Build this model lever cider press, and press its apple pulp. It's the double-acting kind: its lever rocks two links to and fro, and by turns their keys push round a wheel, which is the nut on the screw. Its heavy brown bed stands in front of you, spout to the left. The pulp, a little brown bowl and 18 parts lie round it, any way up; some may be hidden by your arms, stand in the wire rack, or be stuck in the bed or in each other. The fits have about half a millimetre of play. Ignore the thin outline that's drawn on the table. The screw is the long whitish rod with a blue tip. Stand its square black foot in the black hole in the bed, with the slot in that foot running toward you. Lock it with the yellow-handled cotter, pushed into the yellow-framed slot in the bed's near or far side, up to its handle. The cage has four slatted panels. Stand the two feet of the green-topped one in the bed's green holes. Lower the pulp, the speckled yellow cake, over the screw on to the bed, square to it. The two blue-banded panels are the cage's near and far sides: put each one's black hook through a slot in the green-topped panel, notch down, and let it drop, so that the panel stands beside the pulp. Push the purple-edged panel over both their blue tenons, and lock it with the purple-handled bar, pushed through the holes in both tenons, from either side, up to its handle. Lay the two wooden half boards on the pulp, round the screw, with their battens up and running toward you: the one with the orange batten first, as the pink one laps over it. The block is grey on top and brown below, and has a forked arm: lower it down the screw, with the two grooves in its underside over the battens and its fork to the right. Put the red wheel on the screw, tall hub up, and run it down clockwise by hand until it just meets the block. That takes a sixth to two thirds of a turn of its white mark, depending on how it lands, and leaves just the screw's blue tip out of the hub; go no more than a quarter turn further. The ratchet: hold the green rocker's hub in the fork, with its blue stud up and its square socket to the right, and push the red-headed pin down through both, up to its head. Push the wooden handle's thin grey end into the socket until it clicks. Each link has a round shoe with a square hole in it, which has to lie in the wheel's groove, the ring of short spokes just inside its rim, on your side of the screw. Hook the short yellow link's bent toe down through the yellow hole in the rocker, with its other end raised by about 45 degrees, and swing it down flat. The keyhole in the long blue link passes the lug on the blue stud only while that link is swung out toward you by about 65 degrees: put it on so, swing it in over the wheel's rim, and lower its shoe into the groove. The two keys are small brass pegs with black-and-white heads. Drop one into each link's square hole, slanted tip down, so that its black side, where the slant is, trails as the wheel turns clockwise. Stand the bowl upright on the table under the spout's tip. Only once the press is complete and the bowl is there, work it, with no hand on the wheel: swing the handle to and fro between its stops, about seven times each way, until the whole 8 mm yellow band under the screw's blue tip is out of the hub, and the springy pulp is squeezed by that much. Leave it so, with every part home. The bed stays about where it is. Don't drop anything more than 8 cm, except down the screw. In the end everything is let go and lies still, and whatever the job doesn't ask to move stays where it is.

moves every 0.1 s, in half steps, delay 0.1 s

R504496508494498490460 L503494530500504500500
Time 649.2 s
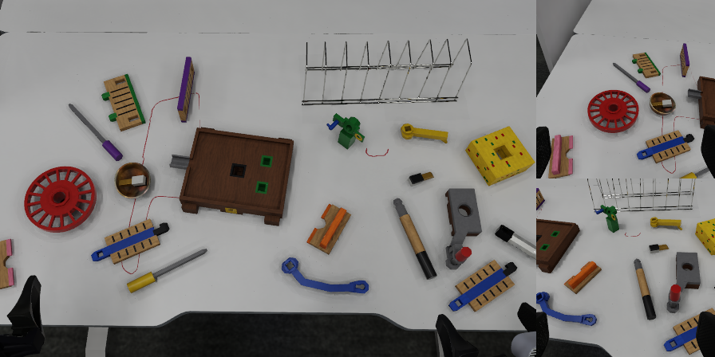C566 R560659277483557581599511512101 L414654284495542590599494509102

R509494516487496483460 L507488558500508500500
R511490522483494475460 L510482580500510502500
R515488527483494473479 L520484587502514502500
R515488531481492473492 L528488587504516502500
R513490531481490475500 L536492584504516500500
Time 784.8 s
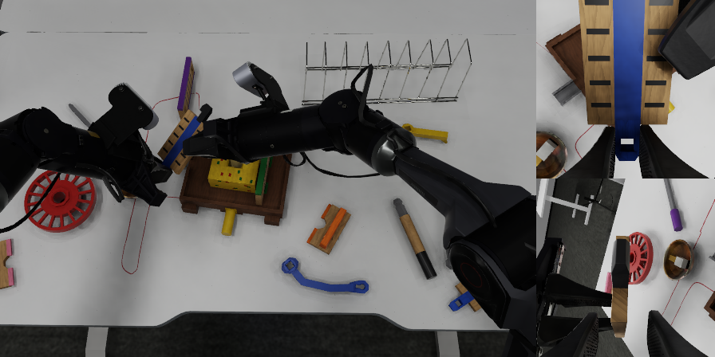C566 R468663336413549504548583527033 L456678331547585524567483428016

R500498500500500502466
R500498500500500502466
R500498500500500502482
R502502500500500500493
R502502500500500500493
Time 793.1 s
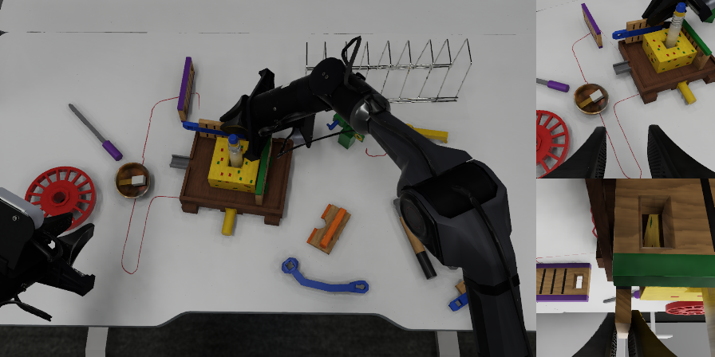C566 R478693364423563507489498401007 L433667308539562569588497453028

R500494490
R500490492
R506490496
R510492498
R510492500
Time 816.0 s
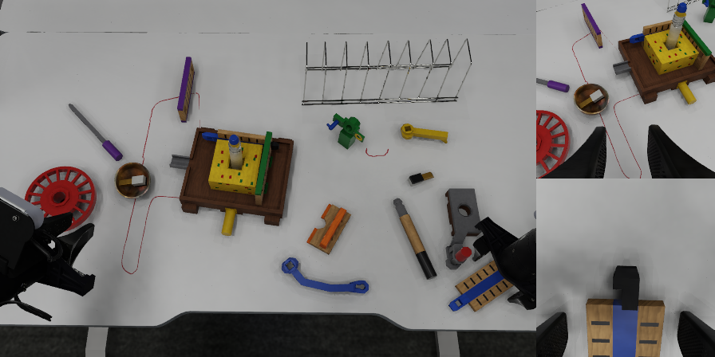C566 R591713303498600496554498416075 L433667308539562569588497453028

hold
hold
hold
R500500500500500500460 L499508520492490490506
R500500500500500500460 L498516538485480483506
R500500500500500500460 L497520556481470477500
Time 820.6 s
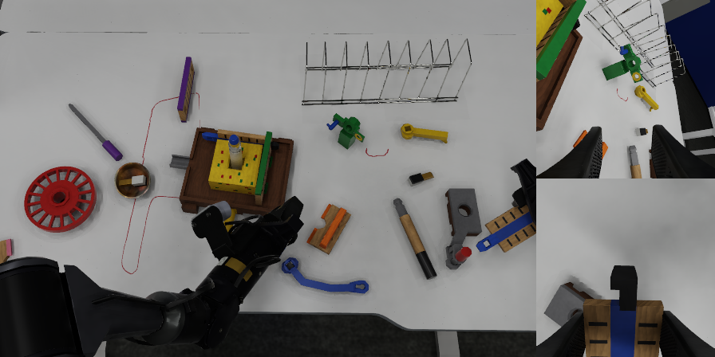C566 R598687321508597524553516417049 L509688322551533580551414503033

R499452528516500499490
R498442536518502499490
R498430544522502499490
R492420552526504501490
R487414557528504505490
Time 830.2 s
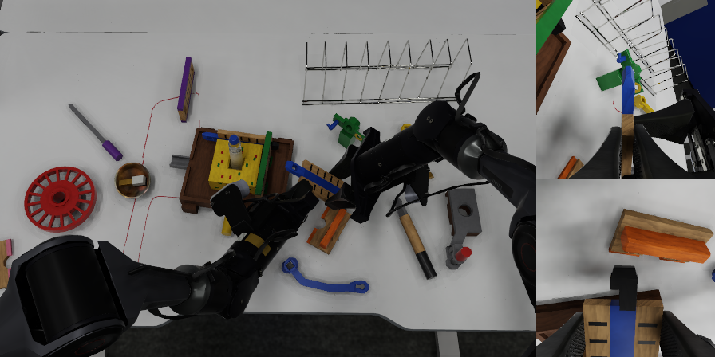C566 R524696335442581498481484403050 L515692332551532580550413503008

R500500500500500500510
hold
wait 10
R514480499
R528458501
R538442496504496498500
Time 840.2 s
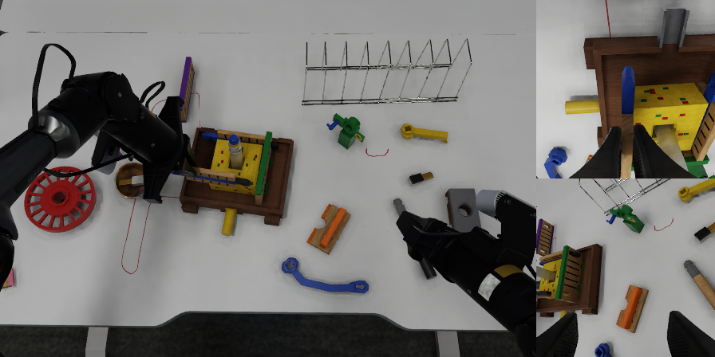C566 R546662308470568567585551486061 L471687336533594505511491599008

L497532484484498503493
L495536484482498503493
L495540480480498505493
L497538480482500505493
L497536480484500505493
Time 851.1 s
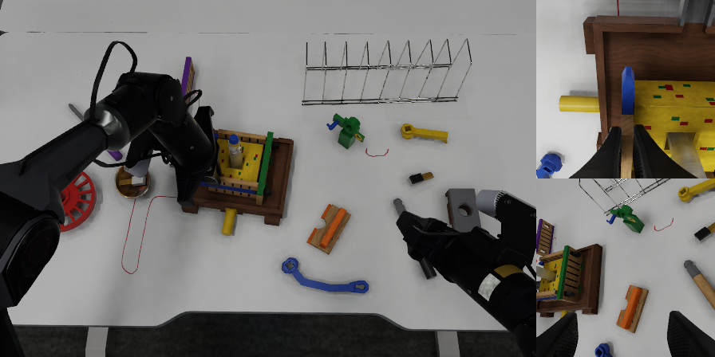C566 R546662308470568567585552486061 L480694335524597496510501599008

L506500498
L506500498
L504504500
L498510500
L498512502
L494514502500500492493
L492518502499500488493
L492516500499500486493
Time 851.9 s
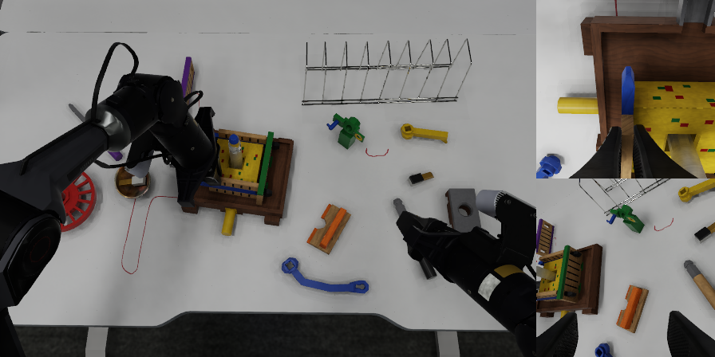C566 R546662308470568567585552486061 L480695335526596497511500599008

L494514496498500492493
L494514494
L494516492496498500493
L492518490494498502493
L492518492
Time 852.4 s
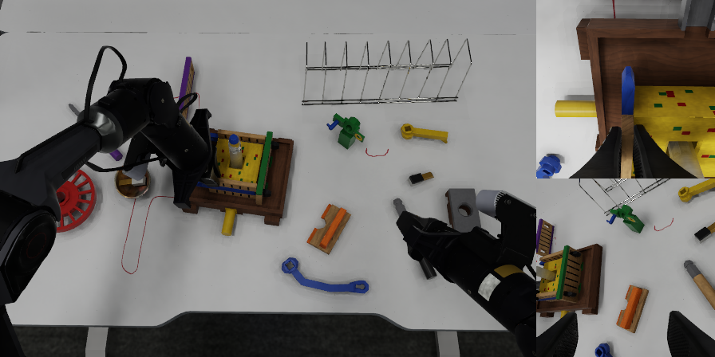C566 R546662308470568567585552486061 L479696335529596496511500599008

L492516492
L492512494496498500493
L494510496
L496506498498498498493
L498502498
L498504498
L498504498
L498504498
L498504498
L498504498
L498504498
L498504498
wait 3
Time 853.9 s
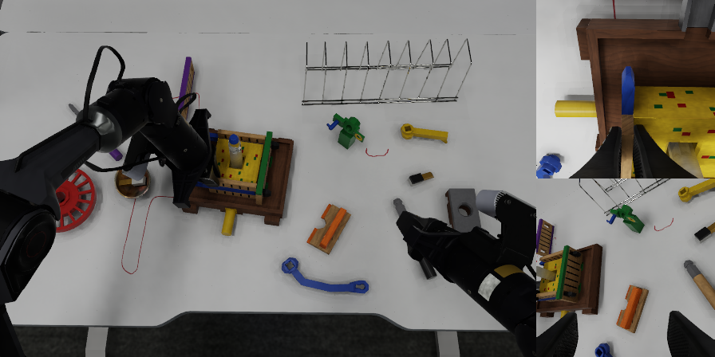C566 R546662308470568567585552486061 L479696335530595496511501599008

hold
L500502498500500500515
L500502498500500500515
L500502498500500500511
hold
L500496500
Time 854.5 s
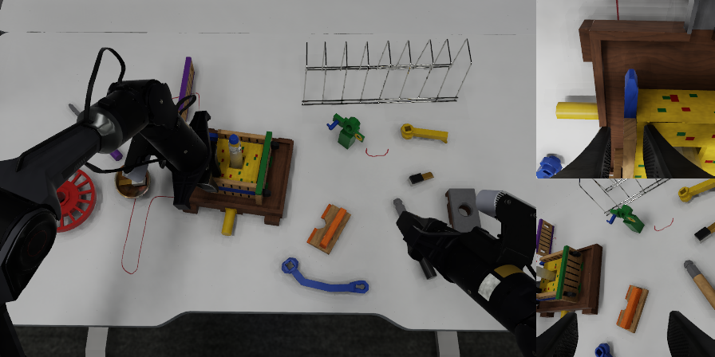C566 R546662308470568567585552486061 L479697335530595495511501599022

L500496500
hold
L500496502
L492474502
L484450503
L477436515506508502500
L473432523510516504500
L474458535518528507500
L474482543523536511500
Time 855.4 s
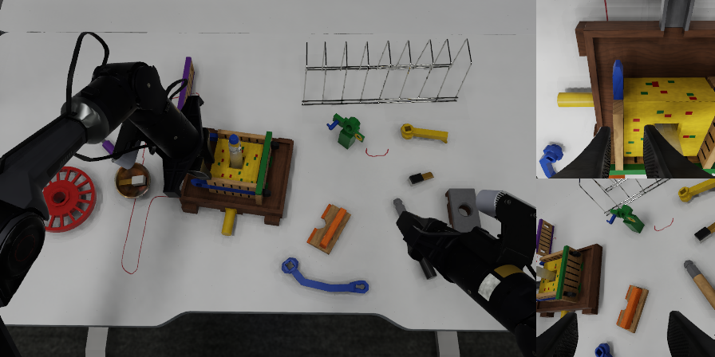C566 R546662308470568567585552486061 L476688338530595499516496599022

L476498547527542513500
L478506549527544515500
L478510553527544515500
L481508557527544515500
L481506559527544517500
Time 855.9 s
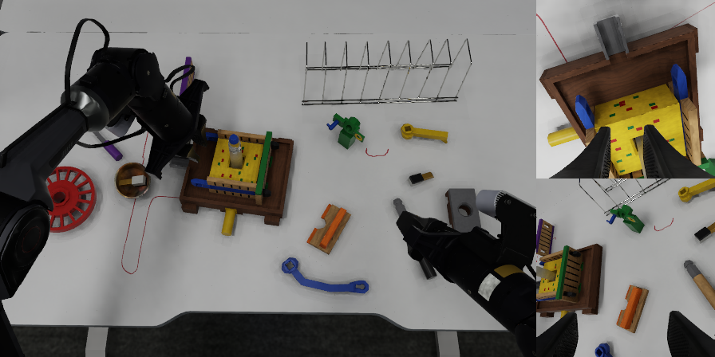C566 R546662308470568567585552486061 L472690345524597505541485590022

L481506559527544517500
L481504559527544517500
L479504559527544519500
L479504559527544519500
L481502559525544519500
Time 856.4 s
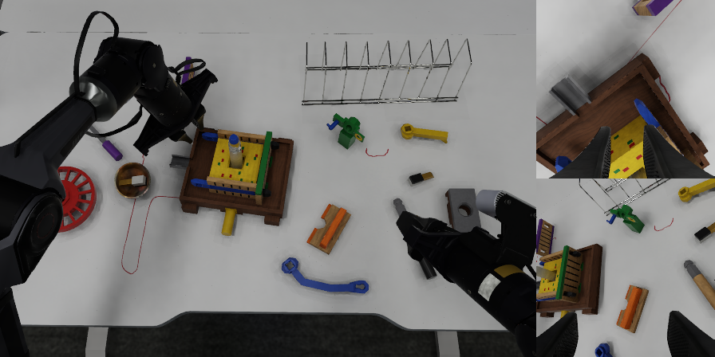C566 R546662308470568567585552486061 L467693355518597515567477570022

L481502559525544521500
L481500557525544521500
L481498557525544523500
L481498557523542523500
L481498559523542523500
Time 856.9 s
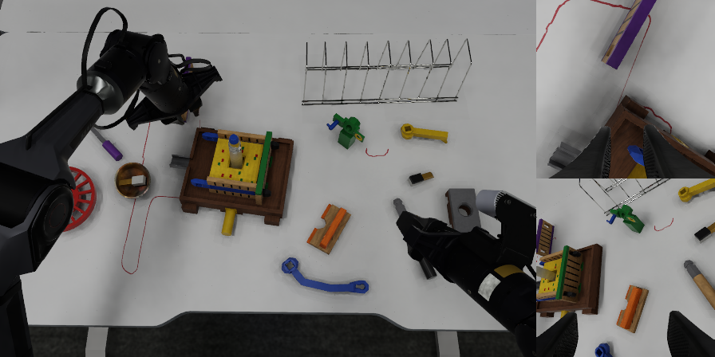C566 R546662308470568567585552486061 L462695365512596524587478544022

L481496557523542523500
L484496543517530517500
L486494539515528517500
L488494539515526515500
L488492539515526515500
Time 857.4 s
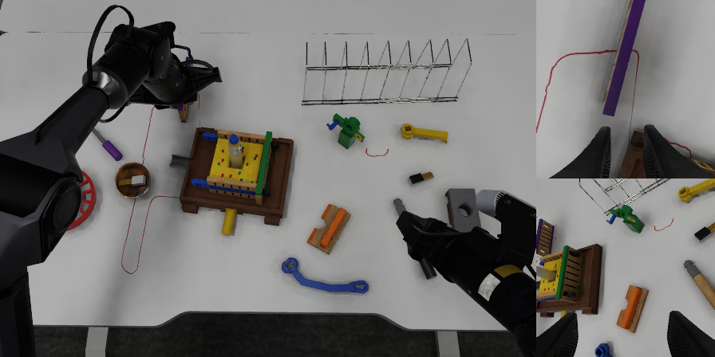C566 R546662308470568567585552486061 L458696373507595531597486518022

L491492530513520511500
L491492526511516512500
L491492526511516512500
L491492528511518512500
L491492530511518512500
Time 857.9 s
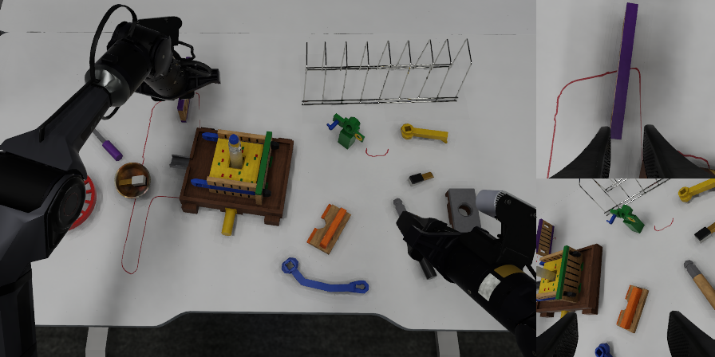C566 R546662308470568567585552486061 L456697377505594535600492506022

L491492530511518512500
L493492524510512510500
L495492518508508506500
L497492514506504504500
L496492510504504502500
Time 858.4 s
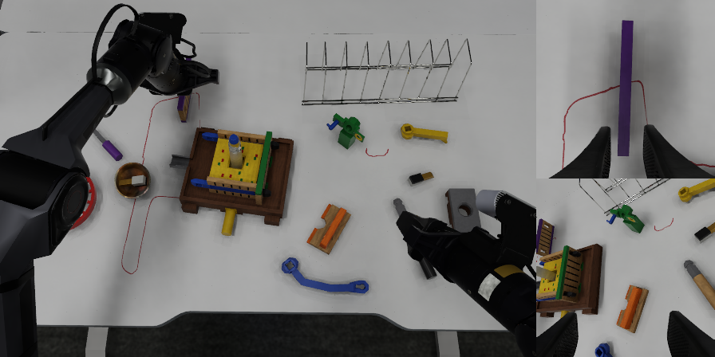C566 R546662308470568567585552486061 L455697380504593538600496499022

L496492510
L496492510
L498494508
L498496506
L500498504
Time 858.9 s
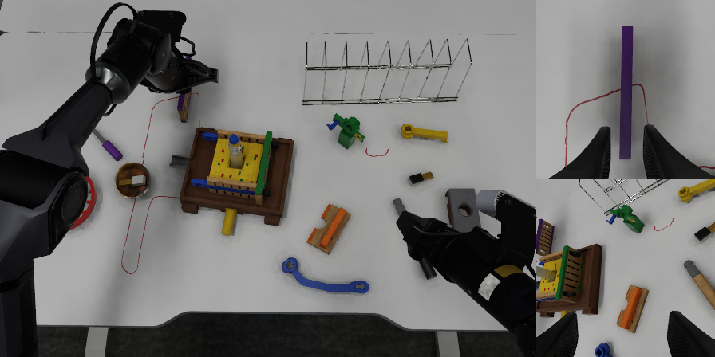C566 R546662308470568567585552486061 L455696381504592539600496497022

hold
hold
hold
hold
L500510504500500502514
L502520508500500502514
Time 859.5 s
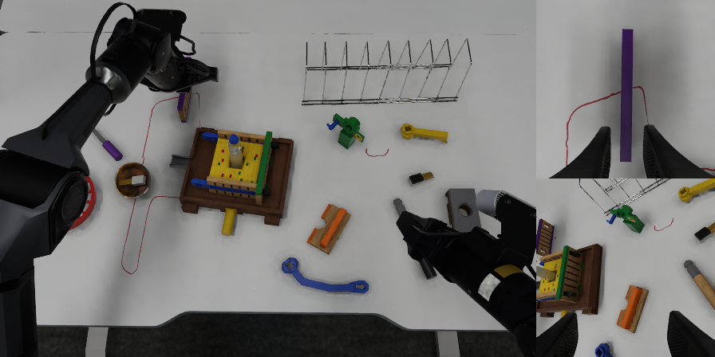C566 R546662308470568567585552486061 L454696382504592539600497497025

L503530514500500500507
L505534514
L505530512
L502518508
L502512508
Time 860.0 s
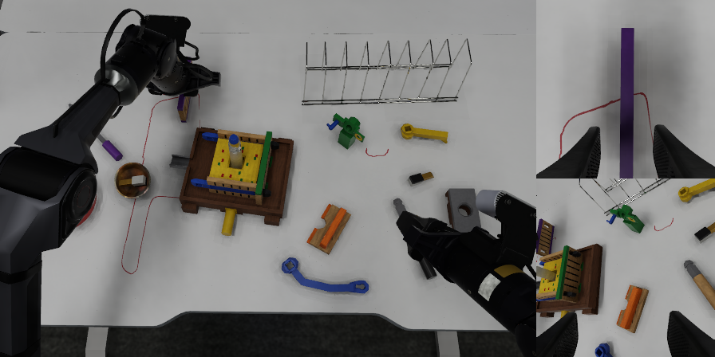C566 R546662308470568567585552486061 L455702384504592539600498496035

L502512508
L500514508
L500516508
L500516508
L502512506
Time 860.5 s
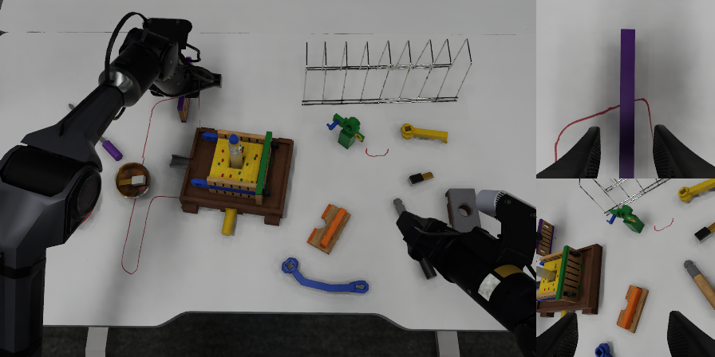C566 R546662308470568567585552486061 L455705385504592539600497497035

L502508504
hold
hold
hold
hold
L500498500500500500465
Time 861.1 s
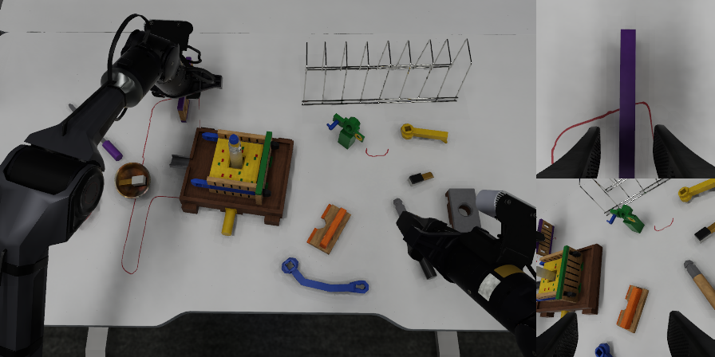C566 R546662308470568567585552486061 L455707386504592539600497497035

L500498500500500500465
L500498500500500500480
L500500500500500500491
L500500500500500500491
L500500500500500500491
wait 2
L504474498
L506450496
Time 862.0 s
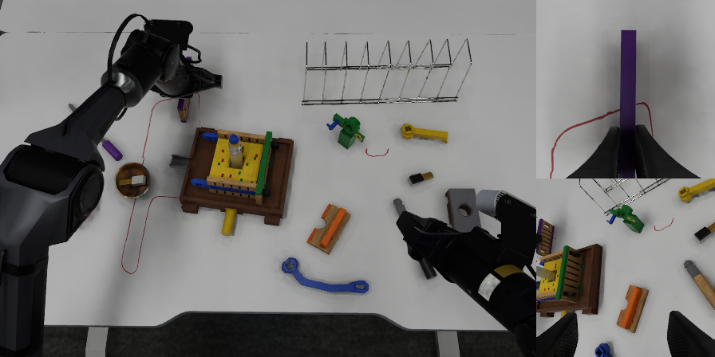C566 R546662308470568567585552486061 L455706386504592539600497497010

L517420483506502498491
L527398473514502495491
L540382460522504493491
L552380452526506491491
L553392434526508489491
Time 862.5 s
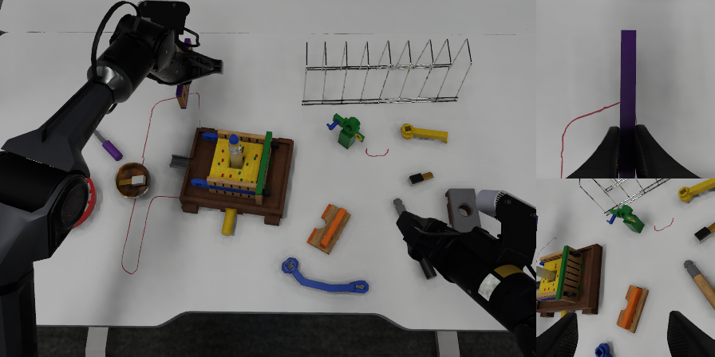C566 R546662308470568567585552486061 L459687382507587548600495495010

L548404418524508489491
L532452412514506493491
L518496413504506498491
L508526416496506500491
L503524442496504500491
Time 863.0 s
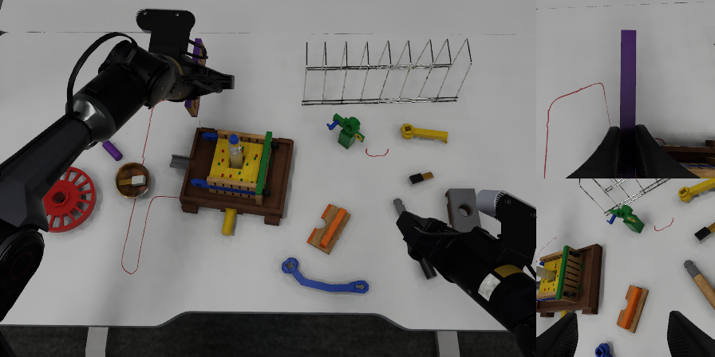C566 R546662308470568567585552486061 L465677368513582555599491490010

L500532450492504502491
L496542450490504504491
L495550444488504507491
L496552448488502507491
L494546456488502505491
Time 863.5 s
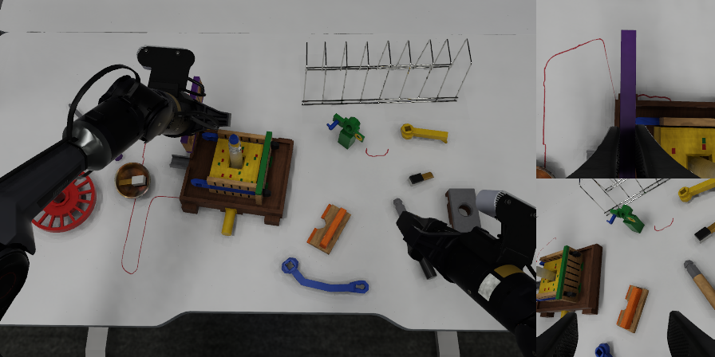C566 R546662308470568567585552486061 L463686356511587548599493489010

L499528472494502502491
L499524476494502502491
L499524476494502502491
L499526474492502504491
L501520478494502502491
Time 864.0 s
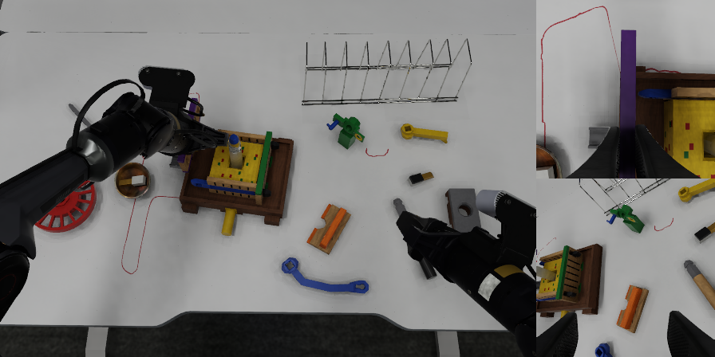C566 R546662308470568567585552486061 L461691351509590543599495489010

L501520480
L499522480494502502491
L499522480494502502491
L499520480494502504491
L499522480494502504491
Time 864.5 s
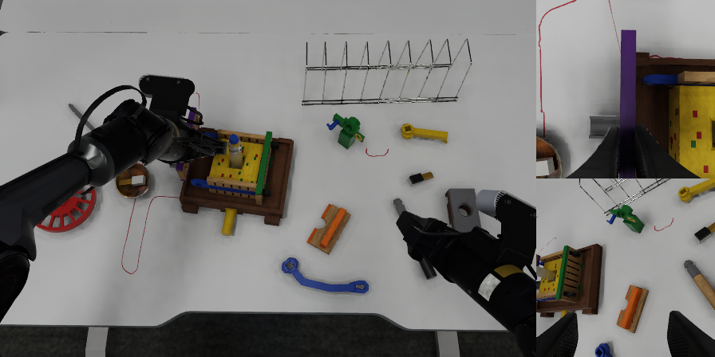C566 R546662308470568567585552486061 L460694349508591541599496489010

L499522478494502504491
L499520482494500502491
L501516486
L503512488
L504510490
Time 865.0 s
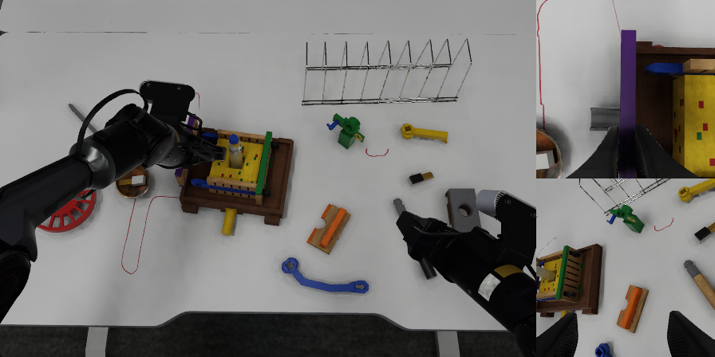C566 R546662308470568567585552486061 L459696347507592539599497489010

L504510490
L502510490
L502510490
L502506494
L502502498
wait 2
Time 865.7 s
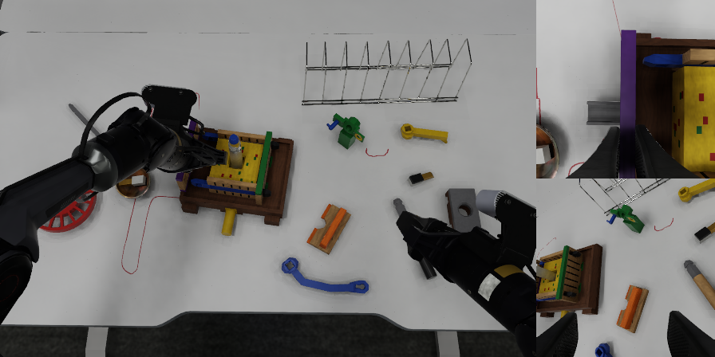C566 R546662308470568567585552486061 L460697346507592538599497489010

hold
L498502500500500492491
L496504502499500482491
L494504502497500476491
L494502502497500472491
L500504500497500480491
L508508498500500490491
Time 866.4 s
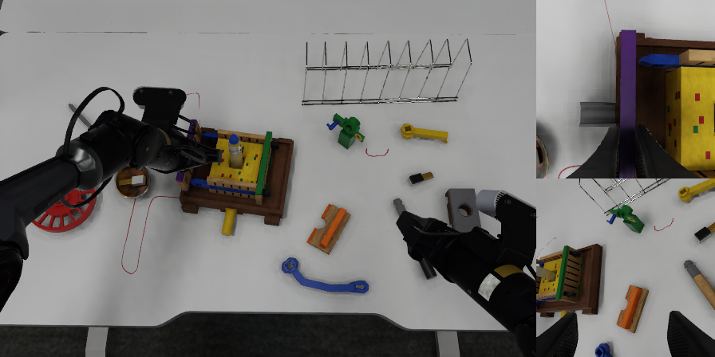C566 R546662308470568567585552486061 L460698346518591537598485488010

L508508498
L504506498
hold
hold
hold
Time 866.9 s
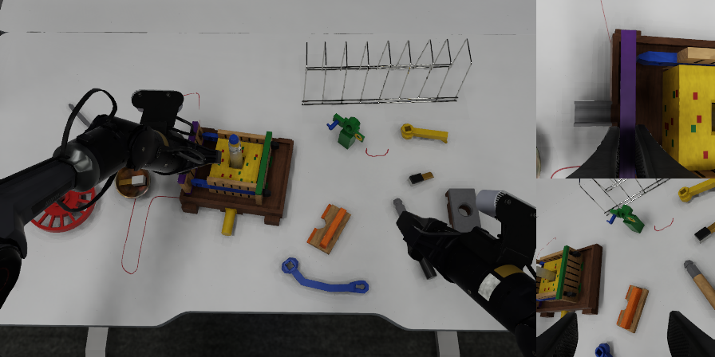C566 R546662308470568567585552486061 L461699345521591537598482489010

L502502500
L504504500
L506502500500500502491
L508502498500500506491
L510500500501500512491
L514500499501500516491
L512500499501500516491
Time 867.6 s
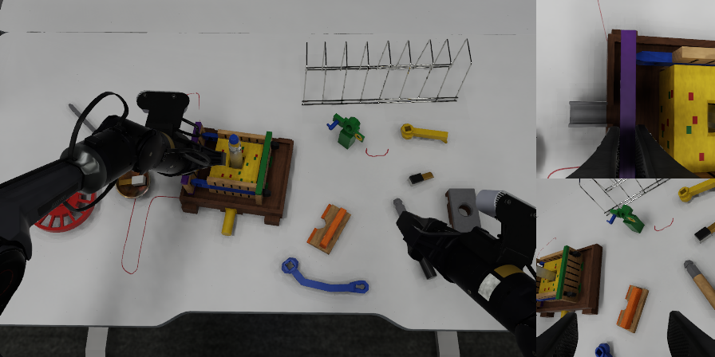C566 R546662308470568567585552486061 L463700345518591538598486489010

L510500500501500514491
L512500497501500514491
L512500497499498512491
L512500497498498508491
L512500497498498506491
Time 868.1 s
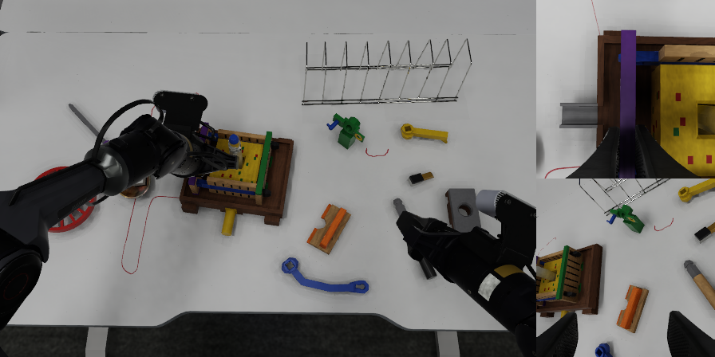C566 R546662308470568567585552486061 L465699345510592539599495488010

L510500498
L512500497
L514500497
L512500497
L512500497
